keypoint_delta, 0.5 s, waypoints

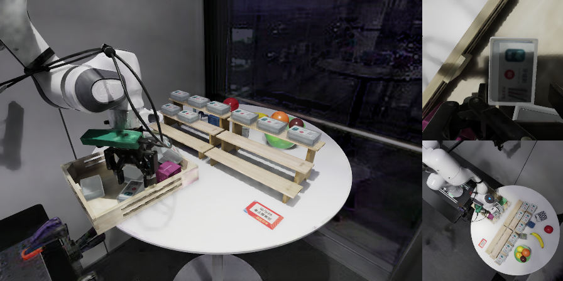R -219 421 516, -2 99 -17, -98 1 20, 69. Camera 453, -1 49 87, 100 1 0

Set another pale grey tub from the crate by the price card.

R504510494506501503498502506
